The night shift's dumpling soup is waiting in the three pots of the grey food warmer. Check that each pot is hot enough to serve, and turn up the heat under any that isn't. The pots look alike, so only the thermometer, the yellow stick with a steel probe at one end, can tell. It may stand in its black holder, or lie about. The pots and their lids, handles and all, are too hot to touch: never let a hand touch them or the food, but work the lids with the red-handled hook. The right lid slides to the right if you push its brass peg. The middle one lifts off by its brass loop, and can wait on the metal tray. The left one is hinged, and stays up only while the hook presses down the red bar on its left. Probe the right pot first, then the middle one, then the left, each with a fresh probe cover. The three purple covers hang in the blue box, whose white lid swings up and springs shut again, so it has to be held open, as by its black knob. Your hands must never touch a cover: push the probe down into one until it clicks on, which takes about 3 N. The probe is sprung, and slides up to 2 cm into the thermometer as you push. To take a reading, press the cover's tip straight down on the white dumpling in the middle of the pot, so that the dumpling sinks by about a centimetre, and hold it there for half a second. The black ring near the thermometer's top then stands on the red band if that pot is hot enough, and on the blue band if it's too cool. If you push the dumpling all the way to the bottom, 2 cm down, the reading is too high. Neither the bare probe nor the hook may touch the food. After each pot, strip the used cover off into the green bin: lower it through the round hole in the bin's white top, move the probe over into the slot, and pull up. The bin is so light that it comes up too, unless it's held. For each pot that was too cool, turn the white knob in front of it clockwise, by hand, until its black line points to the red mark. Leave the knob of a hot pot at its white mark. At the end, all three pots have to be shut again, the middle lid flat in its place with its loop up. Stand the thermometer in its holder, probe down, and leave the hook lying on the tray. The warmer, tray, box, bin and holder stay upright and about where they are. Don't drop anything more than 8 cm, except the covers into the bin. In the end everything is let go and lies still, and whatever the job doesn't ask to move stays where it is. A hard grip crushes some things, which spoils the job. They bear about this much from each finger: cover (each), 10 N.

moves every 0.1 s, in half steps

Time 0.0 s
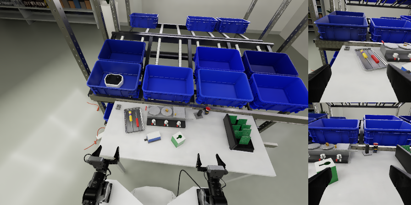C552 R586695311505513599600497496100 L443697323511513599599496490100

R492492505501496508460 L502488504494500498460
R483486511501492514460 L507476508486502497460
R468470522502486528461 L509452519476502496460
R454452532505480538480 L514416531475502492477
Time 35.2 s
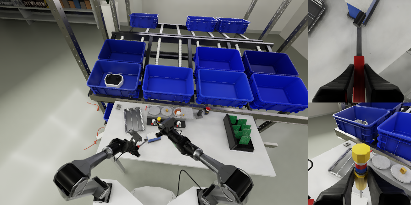C552 R514682356443534575580500560020 L480725329526593525571499429018

L508446505
L504432502
L499426510
L494426521
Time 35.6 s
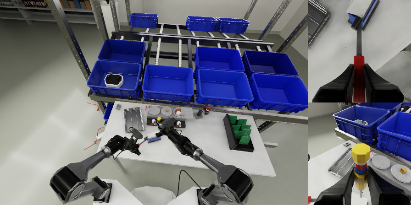C552 R514682356443534575580500560020 L481717330526594524571499429018

R498520500 L489436537
R498540502 L483446547
R498556502 L487464541
R498566502 L492480531
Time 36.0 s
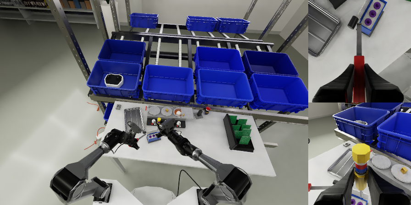C552 R514685357443533575580500560020 L479710336526593525571500429018

R498562502 L494490521
R498552502 L497492516
R500538500 L497492512
R500534500 L499490510
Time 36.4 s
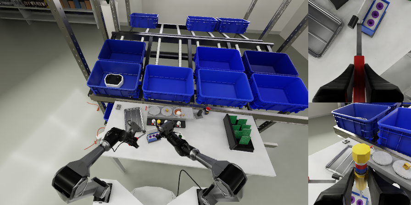C552 R514691357443533576580500560020 L478711337526594525570499429018

R500534498 L501488508
R500534498 L503488508
R500536498 L502488506
R498536498 L500488506
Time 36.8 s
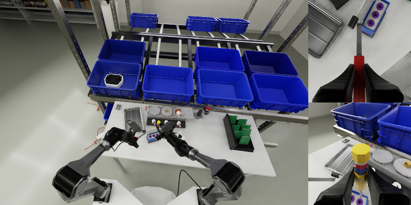C552 R514693357443533576580500560020 L478711338526594524570499429018

R498530498 L500488506
R500524498 L500492504
R500520498 L500494500
R500518496
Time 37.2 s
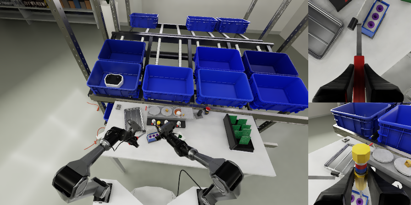C552 R514695357443533576580500560020 L478710338526593525570500428018

R500518496
R500518496
R500514498
R500508498
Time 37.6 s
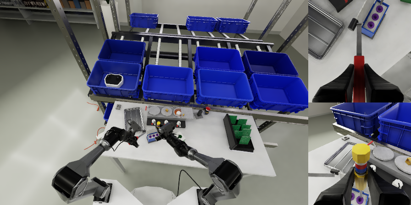C552 R514697357444534575580501560020 L478709338526593525570500428018

hold
hold
hold
hold
R500506500
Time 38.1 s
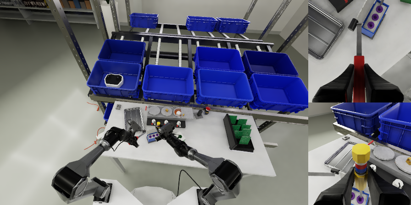C552 R514697357443534575580500560020 L478709338526593526570500428018

R500510498
R498520498
R498526498
R498536498
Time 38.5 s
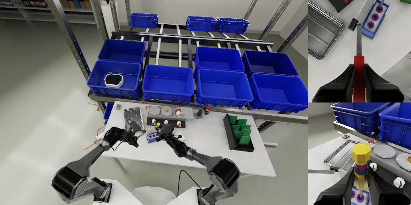C552 R514701357443534575580500560020 L478709338526593526570500428018

R500544500500500502490
R500554500
R500558502
R500558500
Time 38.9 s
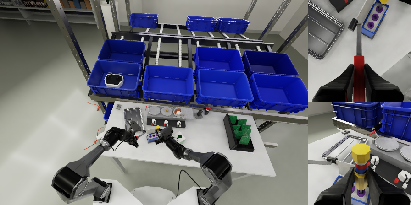C552 R514710356443534575580501560020 L478709338526593526570500428018

R500556500
R500542500
R500532500
R502512498
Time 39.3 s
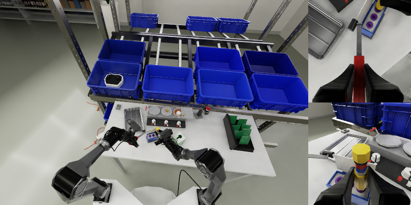C552 R513714357443531576580501560020 L478709338526593526570500429018

R502500496
R504474496496500496490
R504450496496500496490
R506432496494500494490
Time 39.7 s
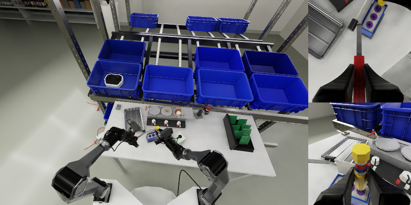C552 R514710357443532576580501560020 L478709338526593526570500429018

R504426496494500494490
R504414498
R502406500
R502414500
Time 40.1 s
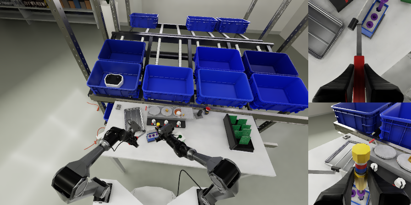C552 R514697356443534575580501561020 L478709338526593526570500429018

R502414500
R504412500
R504410500
R519426515500506500490 L505508490
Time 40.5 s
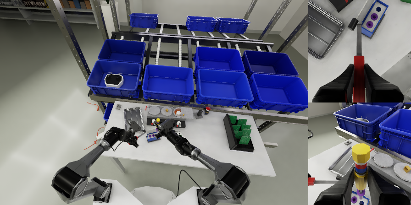C552 R513685357442534574579501561020 L478709338526593525570500429018

R534444530500512500490 L508514477
R552468546500518500490 L513528465
R560482554500520500490 L517536461
R563488559500522500490 L510544467
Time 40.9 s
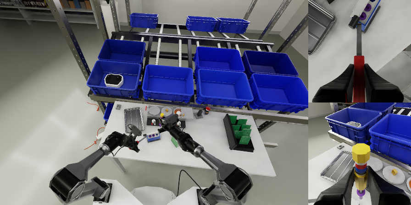C552 R520680363449533579584500555020 L480715331526594524570499429018

R563496561498522500490 L502546476
R561500562498520500490 L477532486
R561500562498520500490 L457516489
R561498562498520500490 L453500491
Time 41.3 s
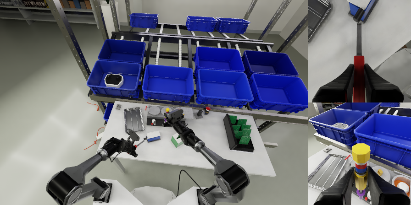C552 R528680372457533584589501546020 L476720327526594524571499429018

R561494562500520500490 L457494493
R563494561500520500490 L474470498
R563492559500518500490 L486448499
R563490559500518502490 L496458500
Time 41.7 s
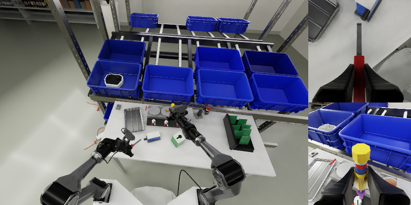C552 R539681383466533588593500536020 L471714327527593527571500429018

R563490559500518502490 L500476504
R562488558500518500490 L498496502
R562486558500518500490
R562484556502516500490
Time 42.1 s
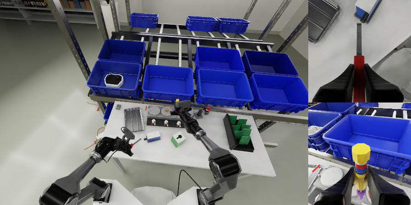C552 R547681393474533591596500527020 L471712327527593526570499429018

R564484555502516502490
R560496552500514502490
R551506544500512500490
R538506531500510500490
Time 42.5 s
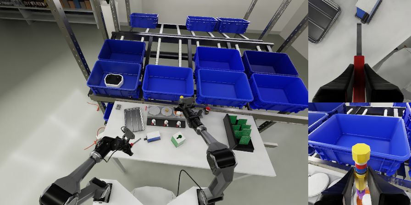C552 R556685401481534592598500520020 L471712327527593526570500429018

R526508520502506500490
R519502513504504502490
R515496509506504502490
R515492507506504502490
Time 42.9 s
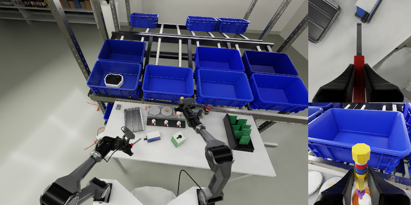C552 R557690403482536592598500519020 L471712327526593526570500429018

R512490505
R514492503
R514492503
R514492503
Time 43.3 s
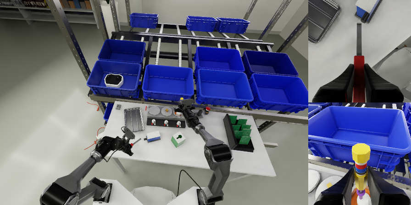C552 R558693404483536592598500519020 L471712327526593526570500429018

R514488503502504502490
R512480501
R510476499
R510472499504504502490
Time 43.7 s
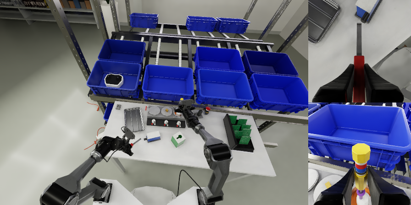C552 R558694404483536592598500518020 L471712327526593526570500429018

R510472499
R510472499
R508474499
R506476500
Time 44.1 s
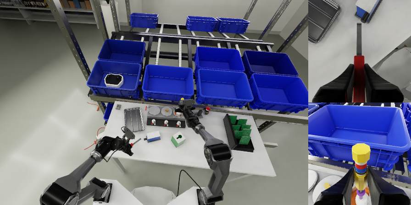C552 R559693404484536592599500517020 L471712327526593526570500429018

R504480500
R502486500
R500496500
hold
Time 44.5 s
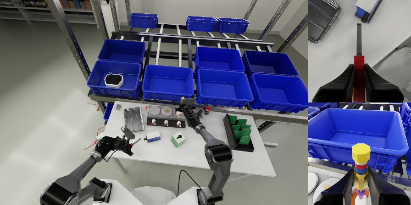C552 R560691404484534593599500517020 L471712327526593526570500429018

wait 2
R500510500
R502518500
R504528500
R504536502
R502542502
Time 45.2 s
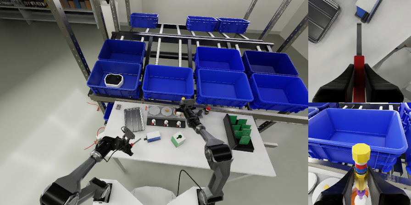C552 R560693404485534593599501516020 L471712327526593526570500429018

R500538502
R498534500
R498532500
R498532500
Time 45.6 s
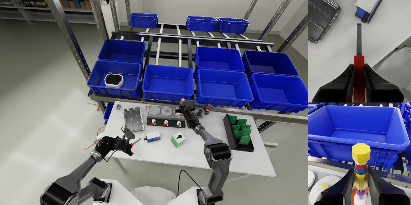C552 R560695404485534593599501516020 L471712327526593526570500429018

R498534500
R498536500
R498530500
R498528500
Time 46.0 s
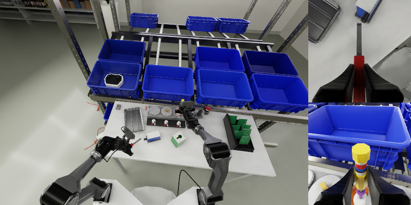C552 R560697405485533593599501516020 L471712327526593526570500429018

R498526498
R498526498
R498526498
R498526498
R498522498
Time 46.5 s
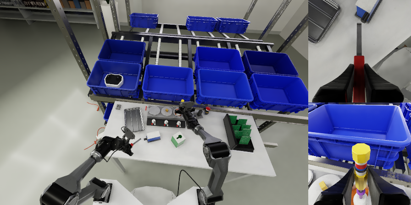C552 R560699405485533593599501516020 L471712327526593526570500429018

R498516498
R500510498
R500504498
hold
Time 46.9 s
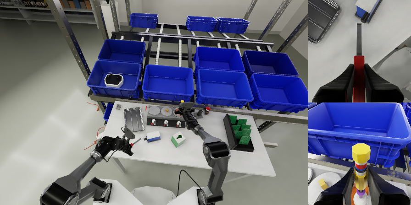C552 R560700404484534593599501516020 L471712327526593526570500429018

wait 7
R500496500
R500494500
R500470500
R500448500
R500420498
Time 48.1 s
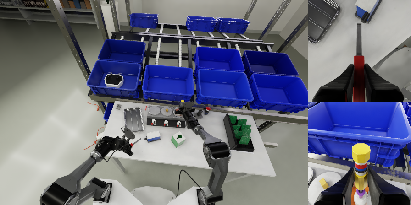C552 R560698404484536592599501516020 L471712327526593526570500429018

R500396498
R500402498
R499414482
R497422466506498500490
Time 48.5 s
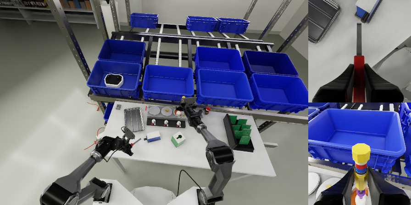C552 R560687403484536592599501517020 L471712327526593526570500429018

R494444446506496498490
R491464432506496500490
R486482425504494500490
R484486423506494500490
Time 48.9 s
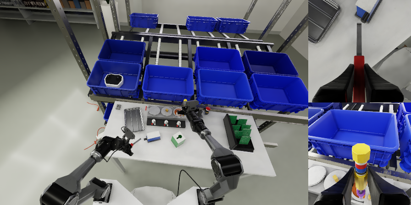C552 R561684391483538591598500518020 L471712327526593526570500429018

R482482425506492502490
R485480427508492501490
R485482427506492502490
R485486427506492502490
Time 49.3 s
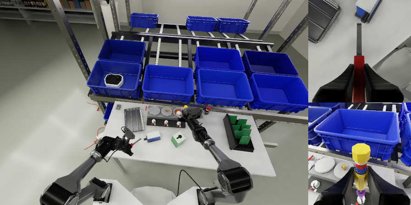C552 R559683378480537591598501521020 L471712327526593526570500429018

R483490429506492500490 L510490499500496502490
R483492429506492500490 L520482497500494500490
R483496429506490500490 L538468495500490500490
R485498429504492502490 L550458494500486498490
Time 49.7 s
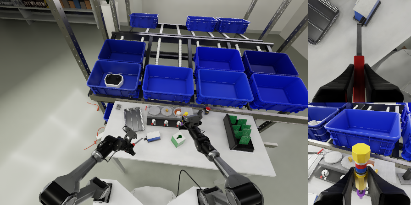C552 R557682364476535590597500526020 L475709327525593527572500431018

R485502431502490502490 L562464501504494496490
R485506433502490500490 L567476509508502493490
R486524445500492500490 L571490515510512493490
R487544455500492498490 L578494520513516491490
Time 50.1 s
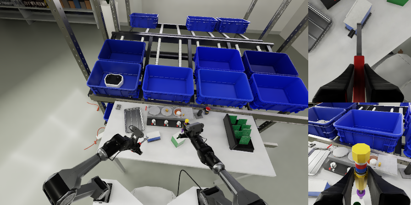C552 R556683353472534590595500530020 L485706327528592527572499430018

R488544475500494498490 L582492526517516489490
R491532489 L584490528517516487490
R492514501 L586486528517516485490
R492506507 L586484528517516485490
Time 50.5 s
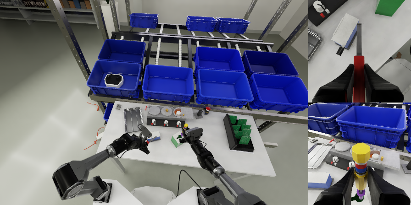C552 R556687349470534589595500532020 L498707330534590528566499425018

R493506509 L588482525519514483490
R493506509 L588480525519514483490
R495506508 L590476525519514481490
R495508508 L590472525519512481490
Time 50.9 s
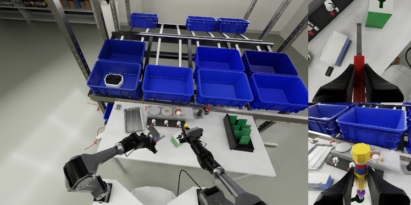C552 R555687349470533589595500532020 L511709332541587529560499420018

R495508508 L590472525517512483490
R496508506 L590474525515512485490
R498518506 L584484524511510489490
R500526504 L578494522509510491490
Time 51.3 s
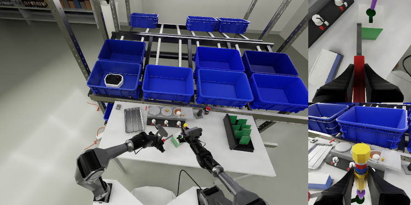C552 R555688350470534589595499532020 L523711335544585528556499417018

R500538502 L557492518509508491490
R500548500 L539486515511506489490
R500554498 L525470512511504487490
R500550498 L519464511511504487490
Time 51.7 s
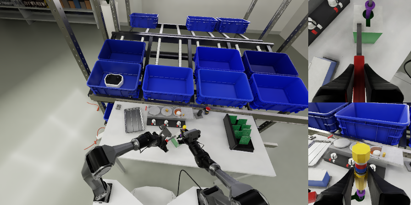C552 R555696350470534589595499532020 L528715336544586527554499416018

R500536498 L515462509511504489490
R500518498 L513462509511502489490
R500506498 L511462507511502489490
L511462507511502489490
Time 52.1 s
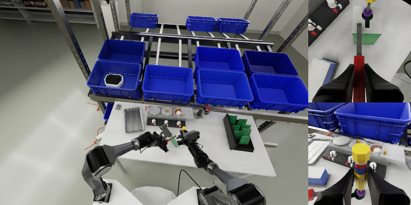C552 R555699350470534589595499532020 L529715336545585527554499416018

R500502498 L511464507509502491490
R500504498 L506472506508500493490
R500504498 L502482504504500496490
R500504498 L502498504
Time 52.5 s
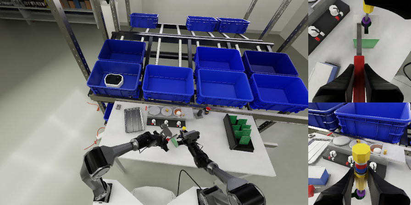C552 R555699350470534589595499532020 L530711337547583530553500415018

L502514502
L500520500
L498526498
L496532498
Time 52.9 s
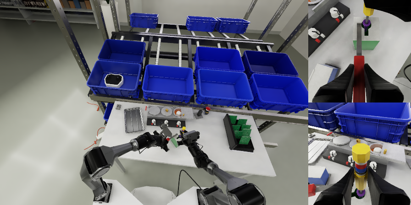C552 R555699350470534589595499532020 L530711337549581531553500415018

L498534498
L498536498
L498534500
L496530500
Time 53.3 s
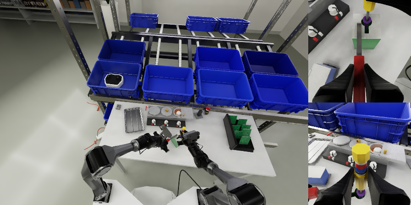C552 R555699350470534589595499532020 L530715337549581531553501415018

L496524498
L496518498
L496516498
L496516500
L496516498
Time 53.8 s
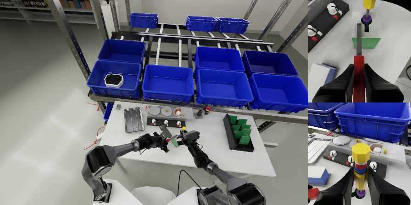C552 R555699350470534589595499532020 L530716337549582531553500415018

L496514500
L496508500
L496504500
L498504500
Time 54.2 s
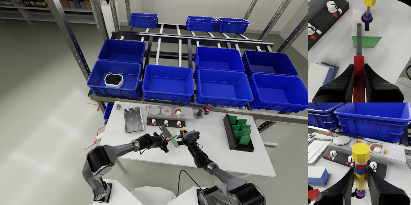C552 R555699350470534589595500532020 L530717337549582530553500415018

L498504500
L498504500
L498504500
L498504500
L498504500
L498504498
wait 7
R500500498498498502490
R498500498
R496502498
R496504498
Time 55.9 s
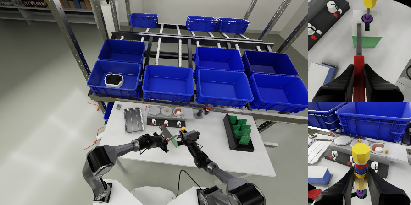C552 R554699350469534589595501532020 L530717337549582531553500415018

R498512498
R498520498
R500524500
R500522502
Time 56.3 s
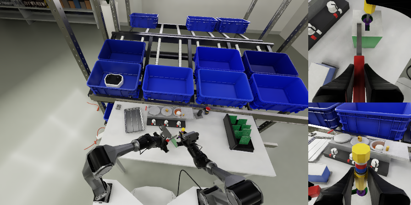C552 R554702349469535588595501533020 L530717337549582531553500415018

R496514498
R492508497502496500490
R483504491502494500490
R477504486502490500490
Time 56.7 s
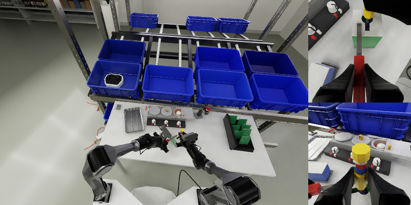C552 R553704349468534588594501533020 L530717337549582531553500415018

R475502486502490500490
R477500486500492500490
R485486491500494500490
R494472496
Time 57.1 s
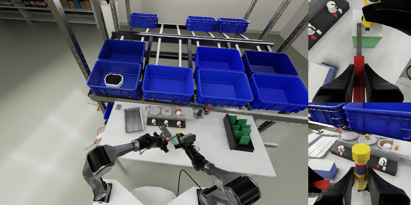C552 R549704347464534587592501538020 L530717337549582531553500415018

R500460498
R500450500
R500442502
R502438502
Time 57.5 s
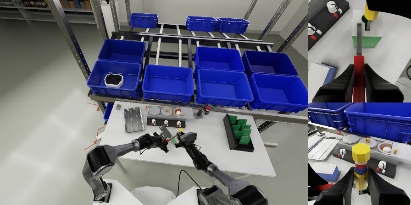C552 R549699346463535586592502539020 L530717337549582531553500415018

R502428504502502498490
R504426502
R504418500 L500490500
R504412500 L500480500
